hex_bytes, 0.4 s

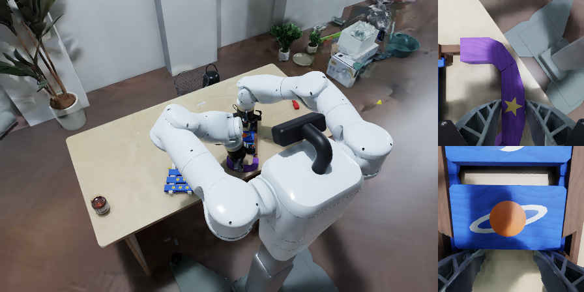R 119 1080 959, 0 100 0, -100 0 8, 51. L 98 1077 738, 26 97 -3, -9 0 -100, 23. Camera 1099, 0 78 62, 100 0 0

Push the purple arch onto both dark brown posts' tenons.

80080080080080080055B80279E803800800800FFF
